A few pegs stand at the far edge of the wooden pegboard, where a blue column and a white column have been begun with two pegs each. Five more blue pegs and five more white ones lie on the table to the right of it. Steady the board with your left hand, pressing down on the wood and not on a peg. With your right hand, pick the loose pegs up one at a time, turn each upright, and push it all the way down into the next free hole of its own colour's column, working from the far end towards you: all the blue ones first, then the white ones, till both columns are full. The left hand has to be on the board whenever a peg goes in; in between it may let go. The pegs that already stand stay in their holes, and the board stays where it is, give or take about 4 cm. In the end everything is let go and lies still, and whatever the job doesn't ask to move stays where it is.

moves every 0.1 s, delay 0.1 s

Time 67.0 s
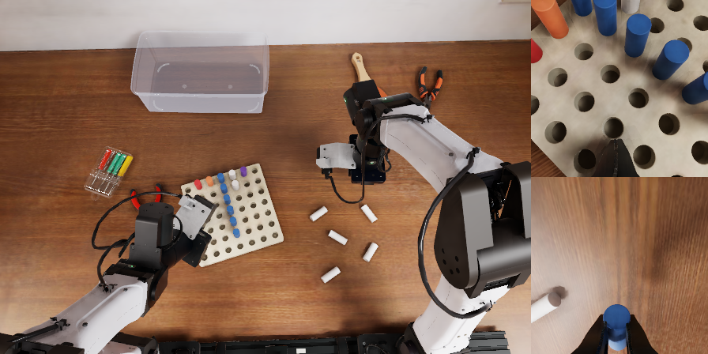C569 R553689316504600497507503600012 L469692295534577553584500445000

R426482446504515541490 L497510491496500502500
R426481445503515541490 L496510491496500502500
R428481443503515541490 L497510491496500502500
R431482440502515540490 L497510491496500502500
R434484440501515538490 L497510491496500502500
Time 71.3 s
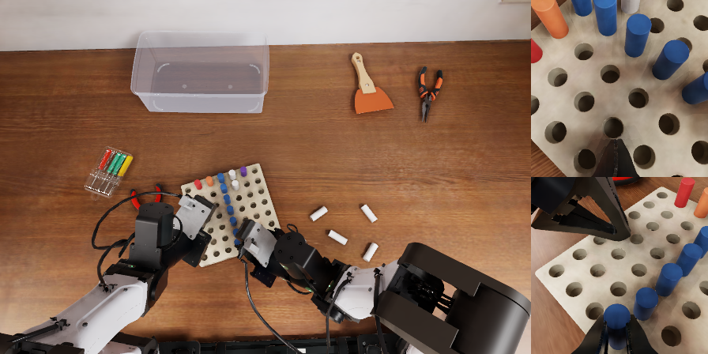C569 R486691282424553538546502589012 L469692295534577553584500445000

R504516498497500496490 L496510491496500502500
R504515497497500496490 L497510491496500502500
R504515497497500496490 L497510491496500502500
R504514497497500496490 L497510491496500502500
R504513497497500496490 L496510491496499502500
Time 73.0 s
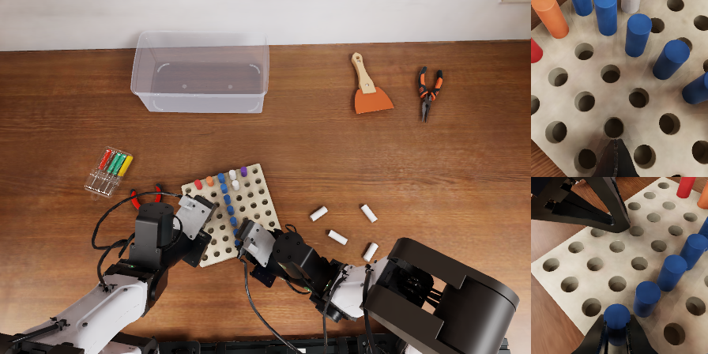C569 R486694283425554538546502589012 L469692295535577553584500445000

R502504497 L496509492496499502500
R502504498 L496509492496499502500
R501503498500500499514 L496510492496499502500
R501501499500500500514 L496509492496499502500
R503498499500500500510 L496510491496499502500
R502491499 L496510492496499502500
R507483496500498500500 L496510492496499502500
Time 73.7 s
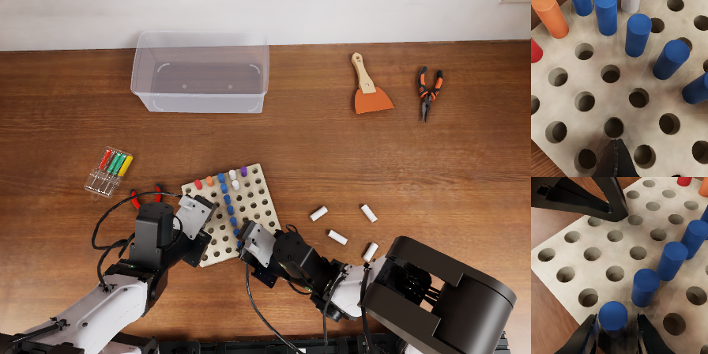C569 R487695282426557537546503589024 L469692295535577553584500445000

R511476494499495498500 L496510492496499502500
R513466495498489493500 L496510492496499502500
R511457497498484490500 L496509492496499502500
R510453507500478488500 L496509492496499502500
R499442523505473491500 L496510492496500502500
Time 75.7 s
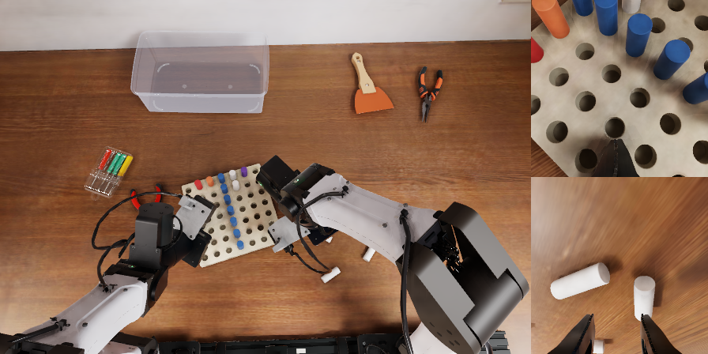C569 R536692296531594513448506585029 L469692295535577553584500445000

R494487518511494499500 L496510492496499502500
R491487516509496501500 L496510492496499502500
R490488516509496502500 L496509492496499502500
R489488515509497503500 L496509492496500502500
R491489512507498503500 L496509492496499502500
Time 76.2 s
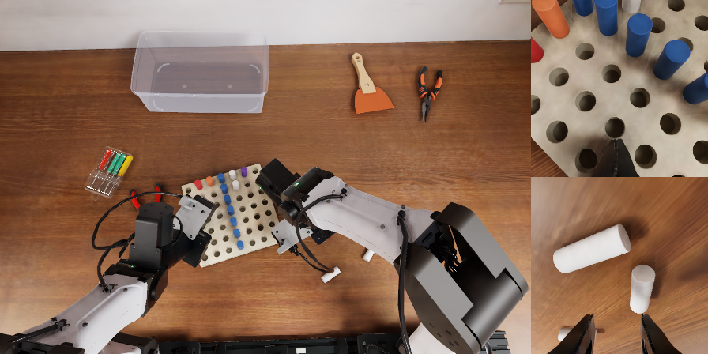C569 R537692299535592519444504583029 L469692295535577553584500445000

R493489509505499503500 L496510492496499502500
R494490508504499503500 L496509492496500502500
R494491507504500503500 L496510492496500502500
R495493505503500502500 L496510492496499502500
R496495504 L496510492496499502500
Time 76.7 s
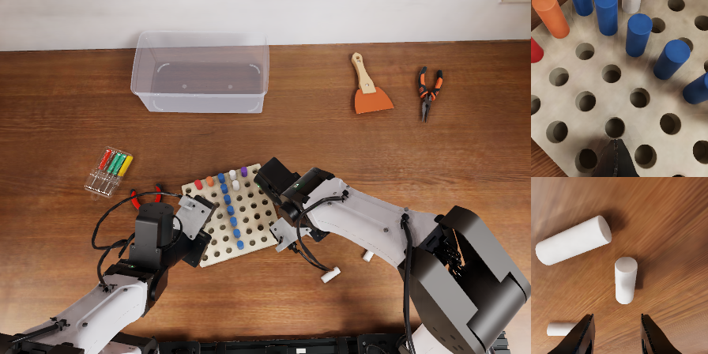C569 R536690301533591523442500582029 L469692295535577553584500445000

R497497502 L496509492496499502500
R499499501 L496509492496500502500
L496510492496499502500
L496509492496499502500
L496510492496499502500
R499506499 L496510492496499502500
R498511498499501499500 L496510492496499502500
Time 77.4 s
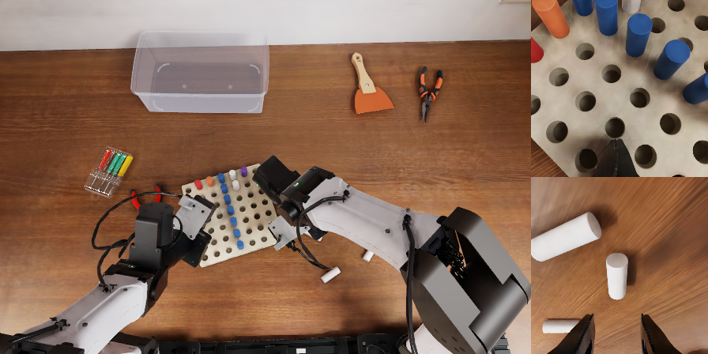C569 R535689302532591525442498581029 L469692295535577553584500445000

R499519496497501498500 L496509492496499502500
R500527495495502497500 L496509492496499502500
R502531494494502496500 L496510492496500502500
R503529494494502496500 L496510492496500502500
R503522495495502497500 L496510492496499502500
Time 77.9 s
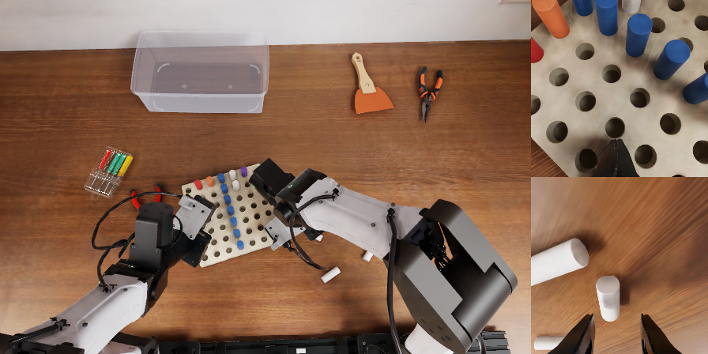C569 R534694302533591524442499582029 L469692295535577553584500445000

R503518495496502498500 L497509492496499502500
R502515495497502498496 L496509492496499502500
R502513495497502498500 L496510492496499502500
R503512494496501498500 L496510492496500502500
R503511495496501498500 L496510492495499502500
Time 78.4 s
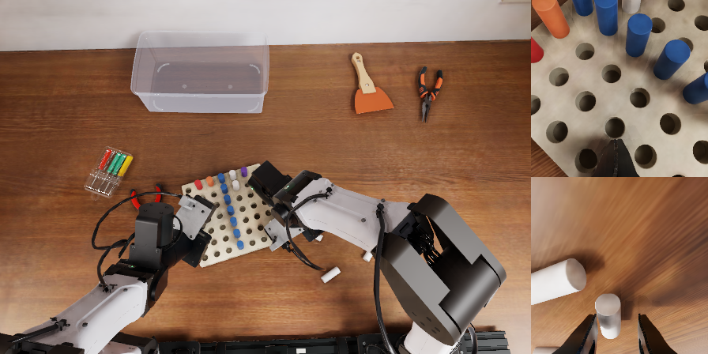C569 R534697302534591523443500582026 L469692295535577553584500445000

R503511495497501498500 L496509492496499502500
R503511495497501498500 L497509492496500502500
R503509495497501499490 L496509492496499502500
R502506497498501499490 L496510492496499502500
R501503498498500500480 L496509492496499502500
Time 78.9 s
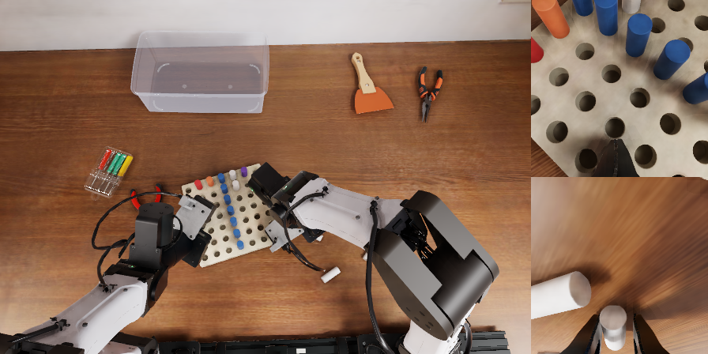C569 R534698301535591521443503582018 L469692295535577553584500445000

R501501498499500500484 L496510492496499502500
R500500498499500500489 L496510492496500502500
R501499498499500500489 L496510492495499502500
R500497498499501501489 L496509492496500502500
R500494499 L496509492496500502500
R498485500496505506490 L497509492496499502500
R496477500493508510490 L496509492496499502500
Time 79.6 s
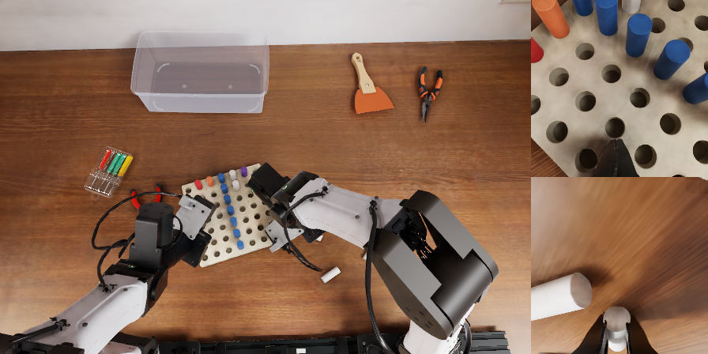C569 R534698301536591520444504583012 L469692295535577553584500445000

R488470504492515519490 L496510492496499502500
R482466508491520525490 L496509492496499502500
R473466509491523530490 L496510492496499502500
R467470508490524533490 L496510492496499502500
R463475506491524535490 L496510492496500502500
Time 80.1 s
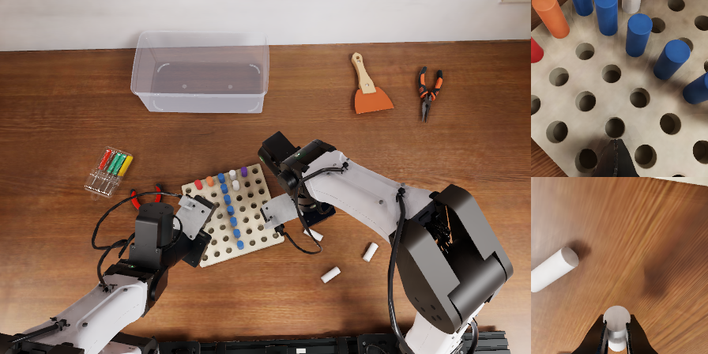C569 R530691302517598502461505592012 L469692295535577553584500445000

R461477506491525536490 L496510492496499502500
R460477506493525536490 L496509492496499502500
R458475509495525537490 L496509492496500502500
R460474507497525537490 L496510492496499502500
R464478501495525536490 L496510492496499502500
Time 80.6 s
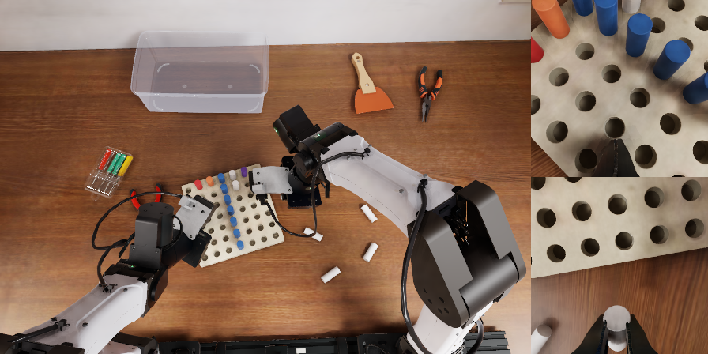C569 R511687308469595501494497600012 L469692295535577553584500445000

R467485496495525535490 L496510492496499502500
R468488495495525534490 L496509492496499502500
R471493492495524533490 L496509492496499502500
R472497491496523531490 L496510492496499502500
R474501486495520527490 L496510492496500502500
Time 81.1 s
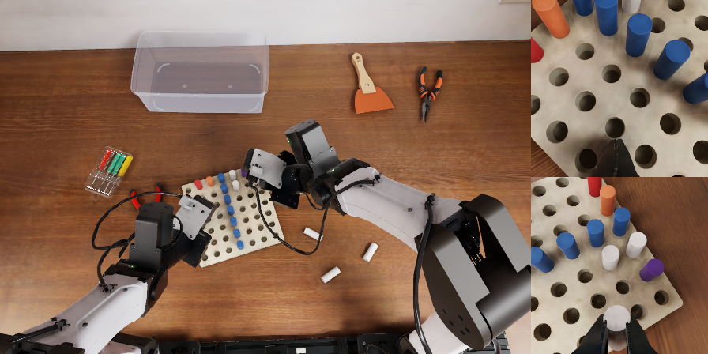C569 R494685314432569525527492596012 L469692295535577553584500445000

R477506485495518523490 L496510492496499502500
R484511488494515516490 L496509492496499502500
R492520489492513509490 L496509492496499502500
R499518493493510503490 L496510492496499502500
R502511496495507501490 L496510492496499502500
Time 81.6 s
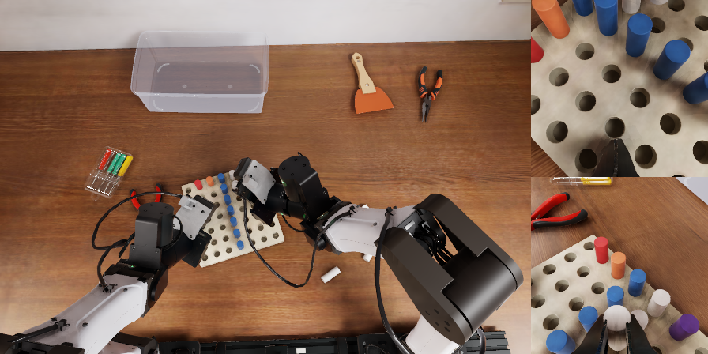C569 R484685311421550536541499591012 L469692295535577553584500445000

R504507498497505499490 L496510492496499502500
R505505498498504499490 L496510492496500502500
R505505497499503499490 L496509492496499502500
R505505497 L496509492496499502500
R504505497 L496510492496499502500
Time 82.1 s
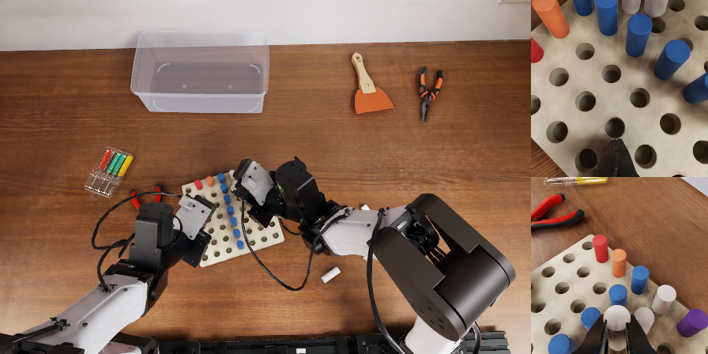C569 R484687310422550537545502589012 L469692295535577553584500445000

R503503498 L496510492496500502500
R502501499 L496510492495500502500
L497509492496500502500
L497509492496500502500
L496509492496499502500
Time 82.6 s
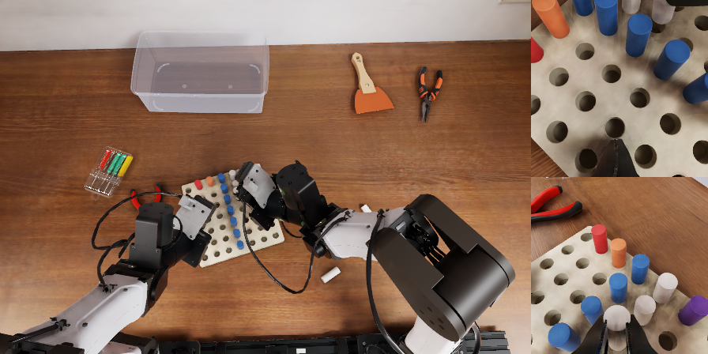C569 R485688310423551538546503589012 L469692295535577553584500445000

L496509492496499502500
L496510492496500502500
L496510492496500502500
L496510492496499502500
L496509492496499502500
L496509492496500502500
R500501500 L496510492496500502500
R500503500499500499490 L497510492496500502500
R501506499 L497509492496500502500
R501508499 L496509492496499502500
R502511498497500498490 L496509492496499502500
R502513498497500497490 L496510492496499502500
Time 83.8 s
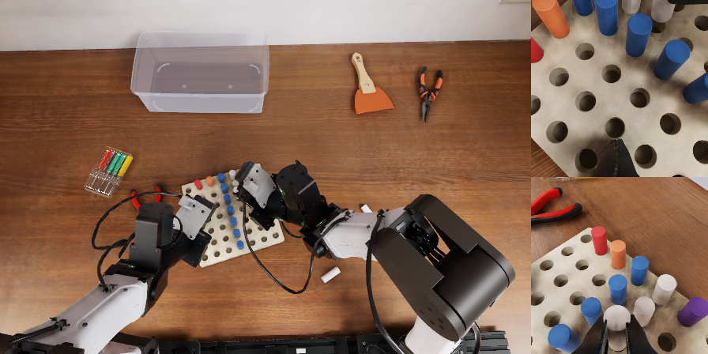C569 R484688310423551538546502589012 L469692295535577553584500445000

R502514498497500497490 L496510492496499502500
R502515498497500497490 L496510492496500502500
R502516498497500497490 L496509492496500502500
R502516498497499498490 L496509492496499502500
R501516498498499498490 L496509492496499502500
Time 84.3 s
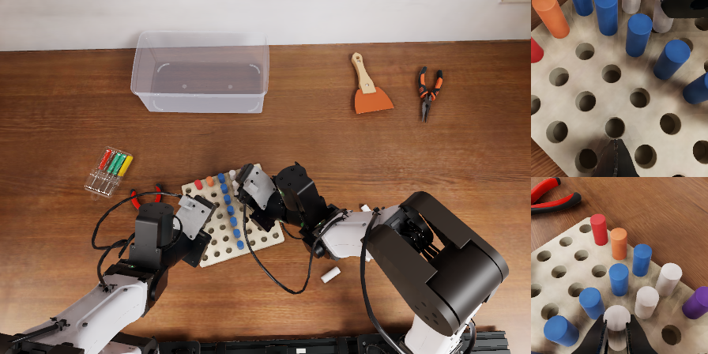C569 R485691309424553537546503589012 L469692295535577553584500445000

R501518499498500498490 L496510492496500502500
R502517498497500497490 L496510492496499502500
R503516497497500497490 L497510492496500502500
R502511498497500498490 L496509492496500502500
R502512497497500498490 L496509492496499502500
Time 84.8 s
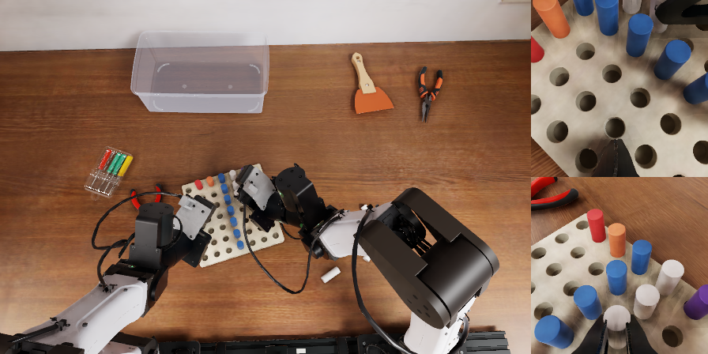C569 R485692310424552538546503589012 L469692295535577553584500445000

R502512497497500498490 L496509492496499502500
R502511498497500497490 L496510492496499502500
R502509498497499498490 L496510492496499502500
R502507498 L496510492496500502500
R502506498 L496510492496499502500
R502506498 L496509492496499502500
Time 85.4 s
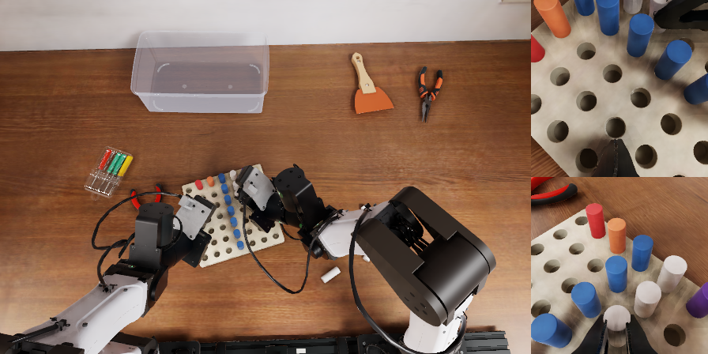C569 R485693310424553538546503589012 L469692295535577553584500445000

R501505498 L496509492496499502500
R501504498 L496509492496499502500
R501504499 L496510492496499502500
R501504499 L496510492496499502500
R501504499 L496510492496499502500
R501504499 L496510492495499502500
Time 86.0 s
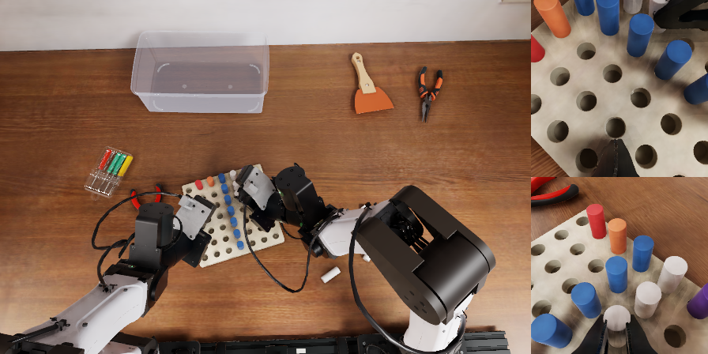C569 R485693310423553537545504589012 L469692295535577553584500445000

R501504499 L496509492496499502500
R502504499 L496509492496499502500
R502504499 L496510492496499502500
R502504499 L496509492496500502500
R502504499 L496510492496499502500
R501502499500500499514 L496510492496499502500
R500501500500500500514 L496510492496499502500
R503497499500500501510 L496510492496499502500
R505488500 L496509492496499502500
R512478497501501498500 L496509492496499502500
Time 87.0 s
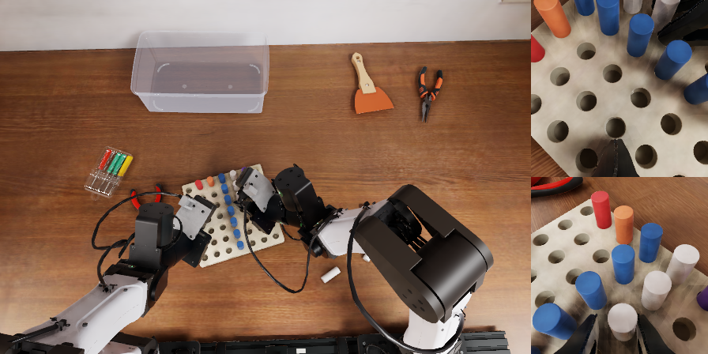C569 R485695308424555534544506590024 L469692295535577553584500445000

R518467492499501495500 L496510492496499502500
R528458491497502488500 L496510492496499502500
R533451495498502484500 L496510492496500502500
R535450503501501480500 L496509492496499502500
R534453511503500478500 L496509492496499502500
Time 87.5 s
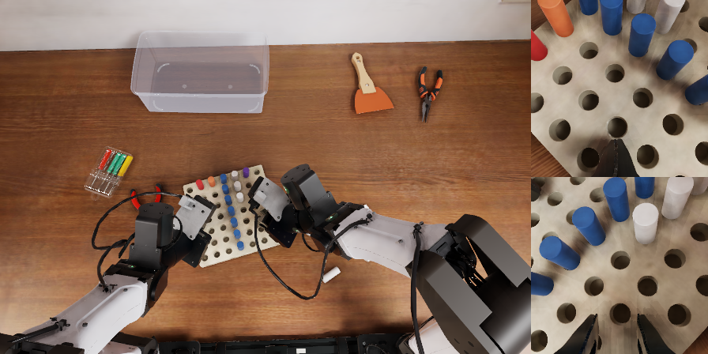C569 R500694295442580517546516587024 L469692295535577554584500445000

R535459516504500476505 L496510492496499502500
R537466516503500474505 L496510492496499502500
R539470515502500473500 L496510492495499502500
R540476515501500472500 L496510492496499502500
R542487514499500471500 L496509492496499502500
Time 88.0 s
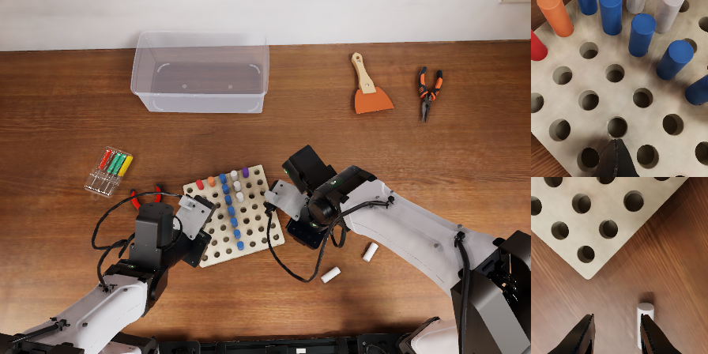C569 R521687287483598495550513585029 L469692295535577554584500445000

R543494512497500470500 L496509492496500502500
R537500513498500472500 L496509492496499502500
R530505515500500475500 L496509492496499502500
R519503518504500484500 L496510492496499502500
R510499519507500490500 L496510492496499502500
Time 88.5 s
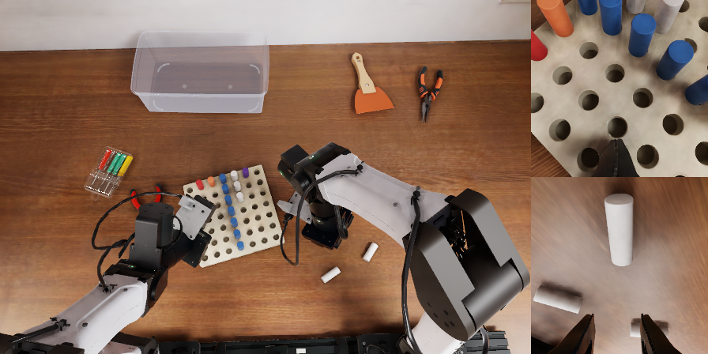C569 R539690282525593474553509584029 L469692295535577554584500445000

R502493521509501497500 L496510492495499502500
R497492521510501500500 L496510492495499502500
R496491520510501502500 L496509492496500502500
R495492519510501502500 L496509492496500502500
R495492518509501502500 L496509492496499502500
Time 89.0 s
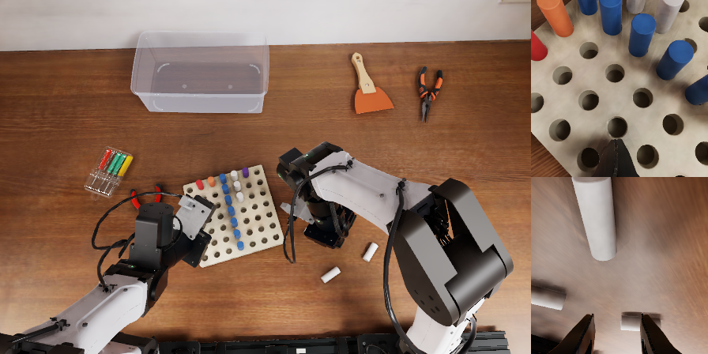C569 R542691282532591473553506585029 L469692295535577554584500445000

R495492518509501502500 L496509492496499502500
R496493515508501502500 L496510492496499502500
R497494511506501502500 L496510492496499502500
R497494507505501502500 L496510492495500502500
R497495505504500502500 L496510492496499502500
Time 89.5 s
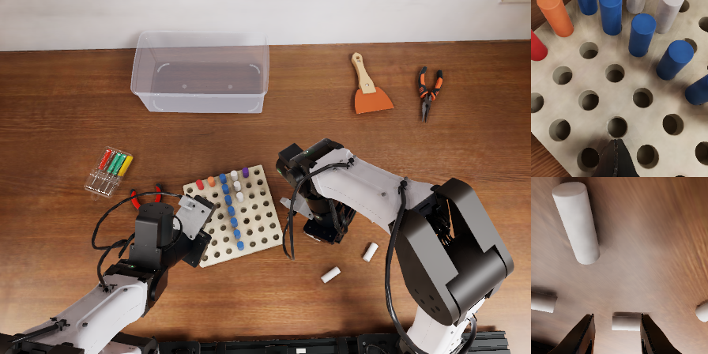C569 R542690285533592477554502584029 L469692295535577554584500445000

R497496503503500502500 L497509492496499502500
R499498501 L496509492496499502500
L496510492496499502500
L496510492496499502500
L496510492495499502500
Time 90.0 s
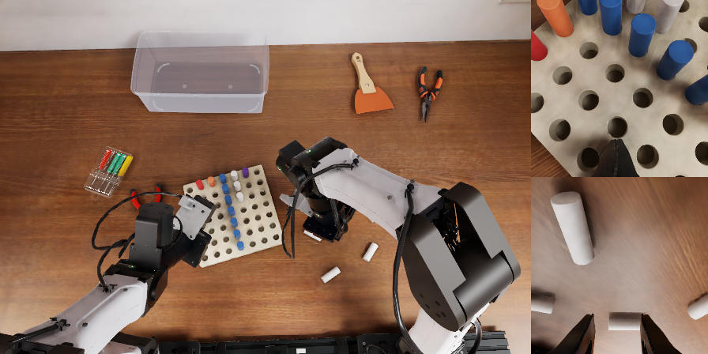C569 R541689287531593480554500584029 L469692295535577554584500445000

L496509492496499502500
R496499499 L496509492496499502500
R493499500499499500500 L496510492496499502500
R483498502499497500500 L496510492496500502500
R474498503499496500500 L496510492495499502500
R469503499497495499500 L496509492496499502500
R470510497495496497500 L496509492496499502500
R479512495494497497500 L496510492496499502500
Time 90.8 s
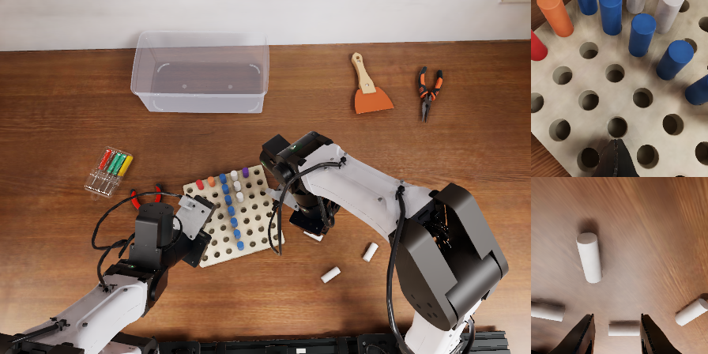C569 R533686290530594485550498587029 L469692295535577554584500445000

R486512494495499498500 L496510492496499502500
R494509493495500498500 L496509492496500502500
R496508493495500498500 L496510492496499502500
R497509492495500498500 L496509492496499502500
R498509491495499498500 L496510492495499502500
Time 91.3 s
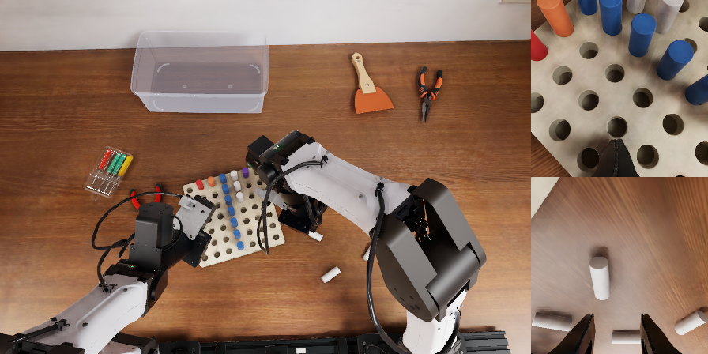C569 R529687291531594486549497587029 L469692295535577554584500445000

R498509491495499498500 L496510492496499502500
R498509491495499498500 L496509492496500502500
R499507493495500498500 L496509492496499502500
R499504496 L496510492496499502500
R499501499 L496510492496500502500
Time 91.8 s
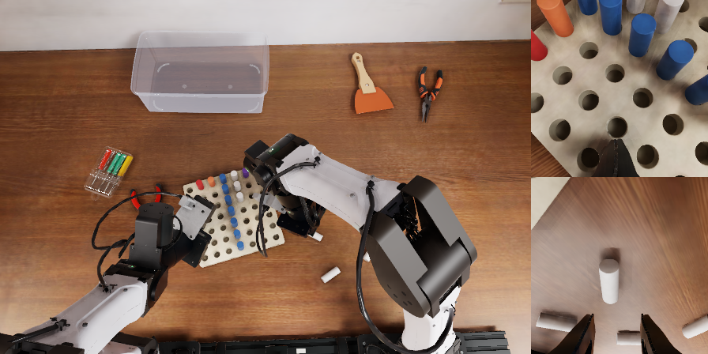C569 R528689289533593482548500588029 L469692295535577554584500445000

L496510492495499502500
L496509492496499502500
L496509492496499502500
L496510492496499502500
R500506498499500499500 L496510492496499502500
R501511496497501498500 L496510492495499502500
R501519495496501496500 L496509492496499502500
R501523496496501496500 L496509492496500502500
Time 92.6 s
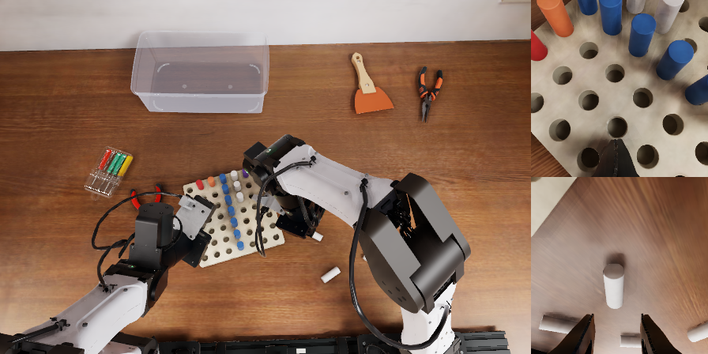C569 R528691288534592479549502587029 L469692295535577554584500445000

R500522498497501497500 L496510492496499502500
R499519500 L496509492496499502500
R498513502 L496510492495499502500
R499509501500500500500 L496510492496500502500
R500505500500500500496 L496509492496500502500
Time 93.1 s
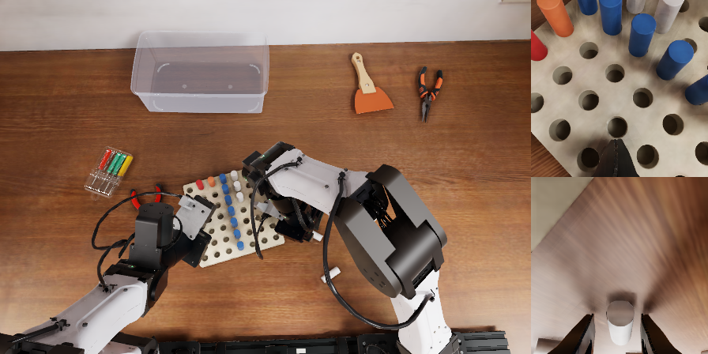C569 R529698287538589475550504587029 L469692295535577554584500445000

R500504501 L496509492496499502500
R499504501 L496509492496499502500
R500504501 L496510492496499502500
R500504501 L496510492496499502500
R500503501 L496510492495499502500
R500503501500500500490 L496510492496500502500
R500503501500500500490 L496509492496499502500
